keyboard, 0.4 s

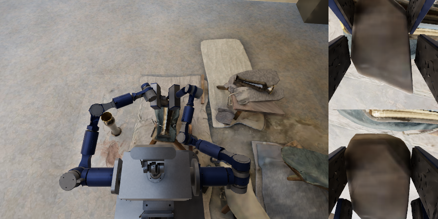R -1 1054 663, -42 88 24, 0 26 -97, 50. L -35 1031 655, 26 93 26, 1 27 -96, 56. Camera 1502, -1 87 50, 100 1 0

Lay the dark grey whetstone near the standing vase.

R> x41 L> d1 x46
